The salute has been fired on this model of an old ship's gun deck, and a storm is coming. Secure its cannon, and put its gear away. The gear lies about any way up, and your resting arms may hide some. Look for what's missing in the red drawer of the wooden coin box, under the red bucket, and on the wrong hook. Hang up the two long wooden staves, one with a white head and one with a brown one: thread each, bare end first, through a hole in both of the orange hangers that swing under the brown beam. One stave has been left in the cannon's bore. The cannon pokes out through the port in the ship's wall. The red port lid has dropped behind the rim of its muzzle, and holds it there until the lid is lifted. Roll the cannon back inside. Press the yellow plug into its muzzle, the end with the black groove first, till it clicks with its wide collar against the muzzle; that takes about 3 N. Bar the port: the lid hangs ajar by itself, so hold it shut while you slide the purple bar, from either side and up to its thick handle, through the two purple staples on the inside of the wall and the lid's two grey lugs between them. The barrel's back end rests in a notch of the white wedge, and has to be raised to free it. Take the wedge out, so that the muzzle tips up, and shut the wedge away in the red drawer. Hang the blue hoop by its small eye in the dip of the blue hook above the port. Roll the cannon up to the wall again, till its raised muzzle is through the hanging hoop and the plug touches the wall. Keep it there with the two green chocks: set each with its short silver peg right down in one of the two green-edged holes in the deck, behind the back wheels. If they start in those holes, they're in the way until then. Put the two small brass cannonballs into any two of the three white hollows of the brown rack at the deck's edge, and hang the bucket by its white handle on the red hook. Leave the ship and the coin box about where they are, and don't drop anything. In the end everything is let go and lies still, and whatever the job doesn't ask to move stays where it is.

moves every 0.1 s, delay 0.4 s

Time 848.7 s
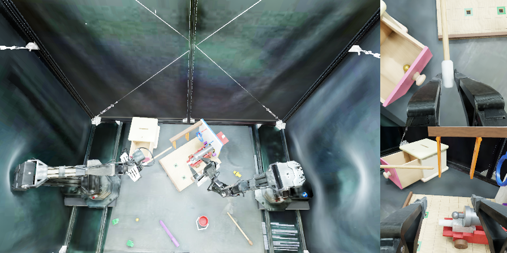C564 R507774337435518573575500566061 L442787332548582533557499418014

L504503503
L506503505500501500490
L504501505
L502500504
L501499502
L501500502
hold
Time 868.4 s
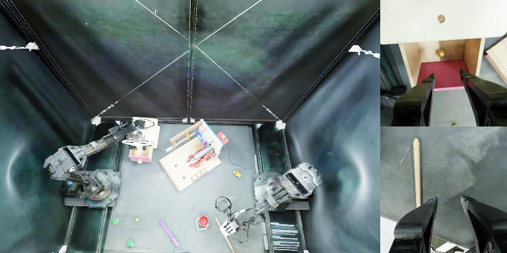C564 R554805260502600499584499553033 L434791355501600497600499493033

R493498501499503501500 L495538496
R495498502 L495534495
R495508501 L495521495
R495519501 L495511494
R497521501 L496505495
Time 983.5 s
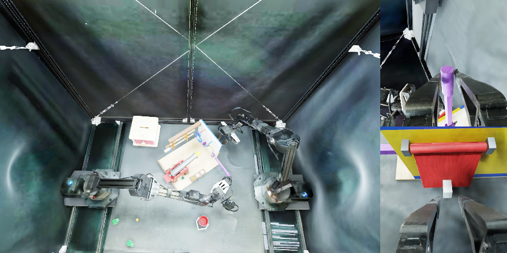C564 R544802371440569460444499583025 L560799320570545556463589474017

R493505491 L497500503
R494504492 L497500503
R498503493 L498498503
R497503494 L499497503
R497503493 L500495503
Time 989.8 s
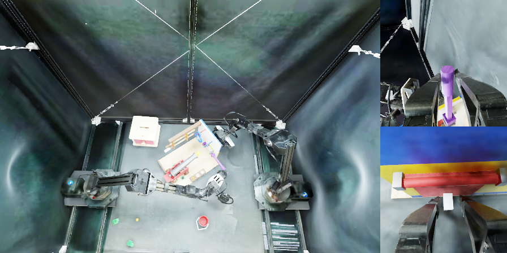C564 R537805366439569461445499584026 L554800330569543558464590475018

R498499497 L492501512
R498499498 L494500509
R498499497 L494501509
R498499497 L496501505
R499499497 L496501506
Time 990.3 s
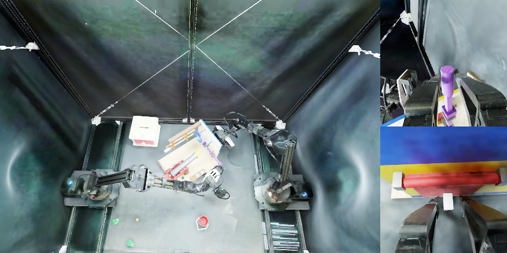C564 R537805366439569461445499584026 L550800336569543558465590475018

R498499497 L496501507
R498499497 L496500508
R499499497 L497500507
R498499497 L498501504
R498499497
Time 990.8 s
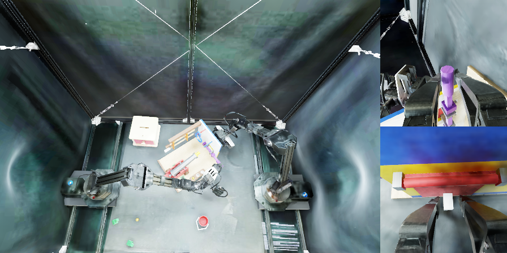C564 R537805366439569461445499584026 L548800338569543558464590475018

R498499497
R498499497
R498499497
R498499497
R498499497
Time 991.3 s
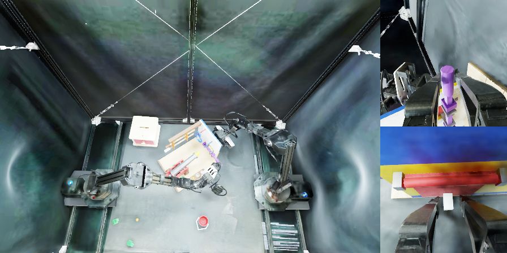C564 R537805366439569461445499584026 L547800340569543558465590475018

R498499497
R498499497
R498499497
R498499497
R498499497
R498499497
R498499497
R498499497
R498500497
R499499497 L498501502
R498499497 L497500505
R498499497 L495501507500501500500
R498500498 L495499508
R498499497 L495500508
R498499497 L496499507
R498499497 L497499506
R498499497 L496499505
R498499497 L495500507
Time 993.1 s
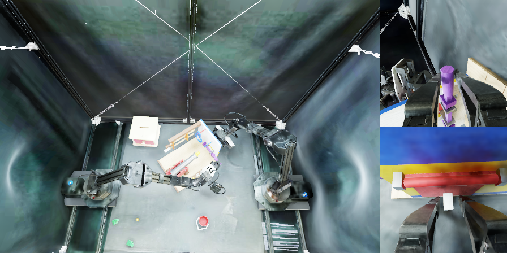C564 R537805366439569461445499584026 L545800343569543558464590476018

R498499497 L496500506
R498499497 L498499502
R498499497 L499500501
R498499497
R498499497
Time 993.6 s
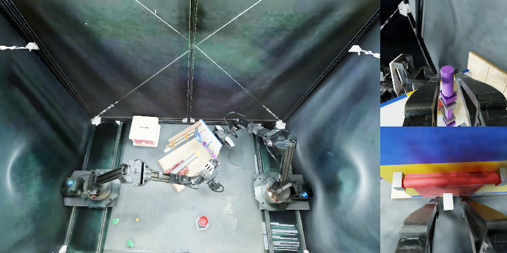C564 R537805366439569461445499584026 L543800345570543557464590476018

R498499497
R498499497
R498499498
R498499497
R498499497
R498499497
R498499497
R498499497
R498499497
R498499497
R498499497
R499499497 L499499501500500500490
R498499497
R498499497 L499500502500500500514
R498499497 L499500502500500500514
R498499497 L500501502500500500510
R498499498 L501500498
R498499497 L502500494
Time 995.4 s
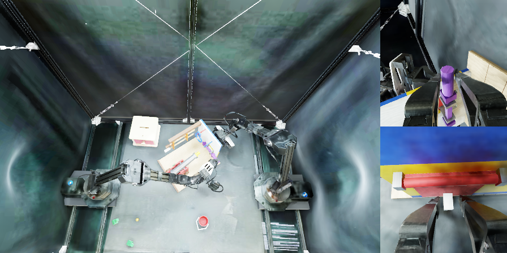C564 R537805366439569461445499584026 L543800345570543557464590475019

R498499497 L502500494
R498499497 L502500494
R498499497 L491493487499500500500
R498499498 L480486479
R508488502 L480481483496497499500
R517477507 L485482490493495498500
R524469511 L488485498492493499500
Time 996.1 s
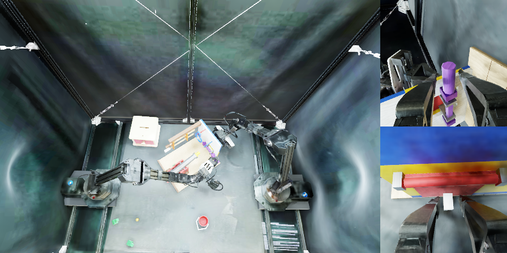C564 R537805366439569461445499584026 L542800346569544558464590475030

R530468508501504499500 L489485503491491499500
R535469502502506497500 L490484504490491498500
R538473499502508495500 L492483505489490497500
R530482504502508496500 L495488504493493498500
R530483502502508496500 L497486504493493498500
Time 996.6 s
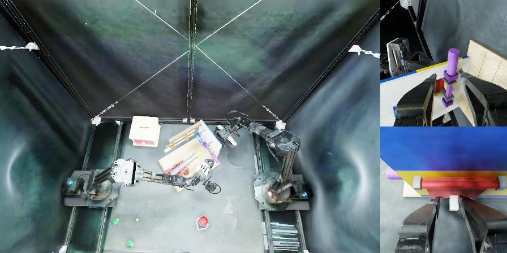C564 R540798363441568456441501581026 L536792341567547558468588465030

R532481498502509496500 L497483505492493498500
R536477495502509495500 L497478506490491496500
R528484501502508496500 L499483506492493497500
R526486498502509495500 L498482508492492497500
R526484492501510493500 L496481509490491496500
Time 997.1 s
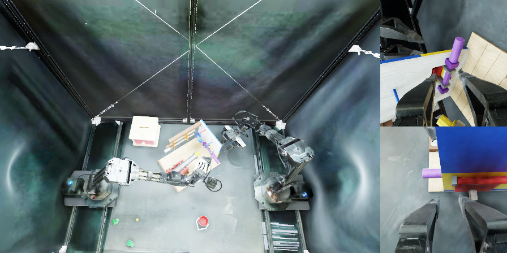C564 R550788357444571458443504582026 L532788342561553559475583451030

R527482489502510493500 L496479510489490496500
R524484484502511492500 L495476511488489496500
R521487480502512490500 L494475513486487495500
R515492488502510492500 L496481511489490496500
R509495485501509491500 L496480513489490496500
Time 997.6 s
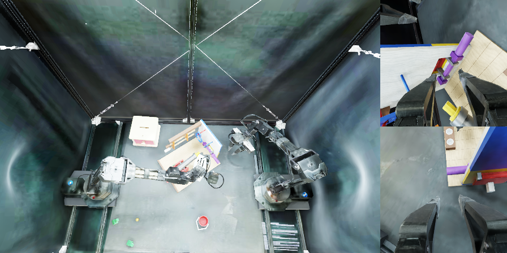C564 R559778347448577462449508586026 L529780343555560558486575435030

R506495481501511490500 L494480513487488496500
R502496475502512488500 L493476516485486495500
R499498473503513487500 L492477519484486494500
R499501486502509491500 L496484515489491496500
R497501488502509492500 L496485515489491496500
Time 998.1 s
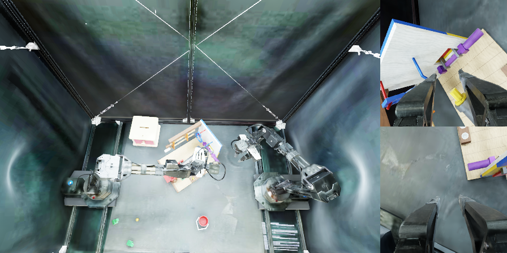C564 R564773335455583468461514591026 L525773346549569554501562421030

R495502487502511491500 L495484516487489496500
R492501479503511489500 L493481520485486494505
R491501478503510489500 L491482525484485494505
R490501479503511489500 L491483527483485494500
R489500480503511490500 L491485526483486494500
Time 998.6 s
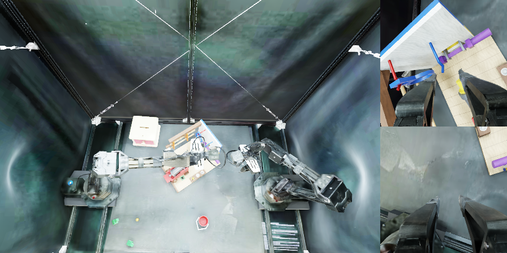C564 R563772321466590473475519595026 L521767350543577547519544412030

R486497479503511490500 L491486525483486495500
R483497477503511490500 L491486525484486495500
R481498475503511489500 L492487524484486495500
R479499473503511489500 L493490524484486495500
R481499484503509493500 L497496518489490497500
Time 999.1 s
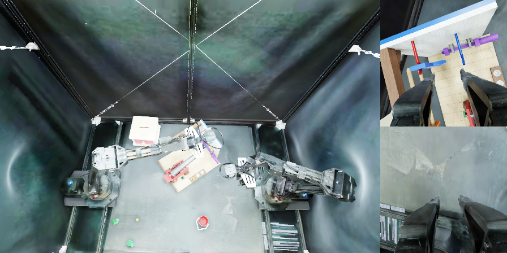C564 R562773306480595476489522597026 L516762359539584537539521410034

R477502485503508493500 L501502512495496499500
R473504484502511492500 L504505505
R467508479502511491500 L505506503
R464510479502510491500 L505506503
R467509487501509494500 L505506503
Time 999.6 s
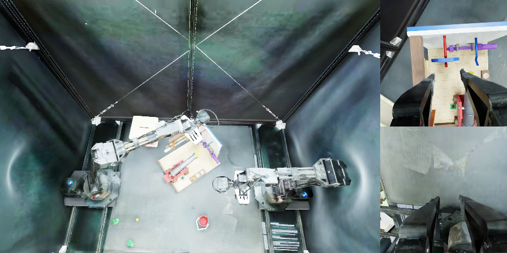C564 R559773290497598480506520598026 L511755367539588527557500418034

R464513491501508496500 L505506503
R459517494501509496500 L504503503
R456519493501508496500 L503502502
R455521496501508497500 L502501502
R453522499501507498500 L500501502
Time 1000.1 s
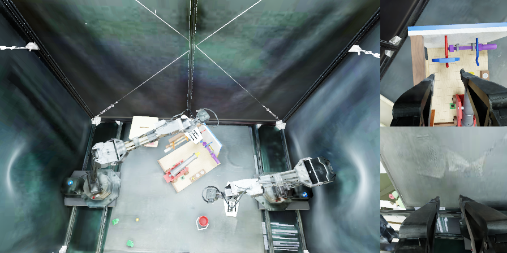C564 R550777279510598481518517597026 L511756367539589526557499418034

R453522501500507499500
R461517504500506500500
R465514506500506501496
R468512507501506501496
R469512508501506501500
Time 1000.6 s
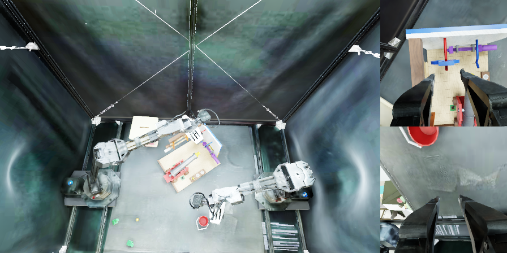C564 R538785273518597482525514596026 L512757367539588526556499417034

R472510508501505501500
R474508509500505501500
R477506510500505502500
R478505511500505502500
R478505511501505502500
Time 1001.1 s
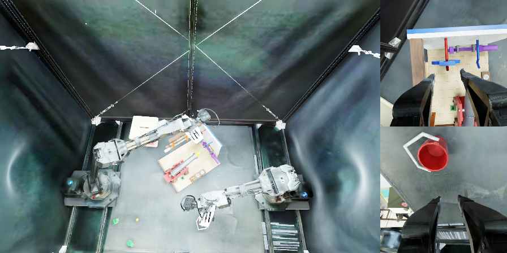C564 R529791270521596481529512595022 L512757368539588526556499417034

R478505512501505502500
R478505512501505503500
R481503512500504503500
R483501513500504503500
R484500513500504504500
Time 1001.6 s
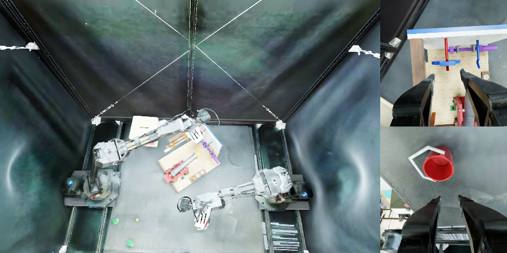C564 R525794269523595481531511594022 L512757368539588526556499417034

R485500514501504504500
R485500514501504504500
R486500514501503504500
R488500512500503503500
R492500511500503502500
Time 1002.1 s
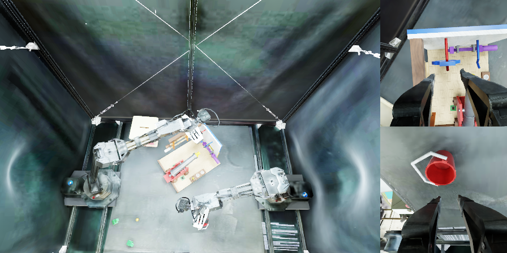C564 R524795268524595481531511594022 L512757368539588526556499417034

R495500506
R498501502
hold
hold
hold
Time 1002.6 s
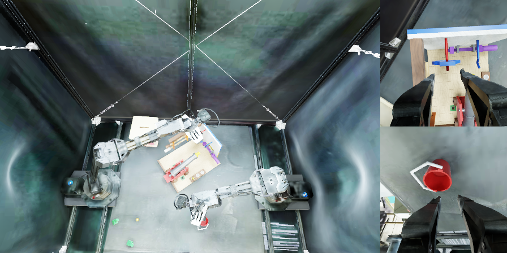C564 R521795272520596480534512593022 L512757368539588526556499417034

R502511499500498500500 L508510503500500498500
R505522498 L515520507501500497500
R508531498500497499500 L514527507
R510533496501497498500 L509528506
R510528495500497498500 L501521503499500503500
R510522495500498498500 L496515501499500504500
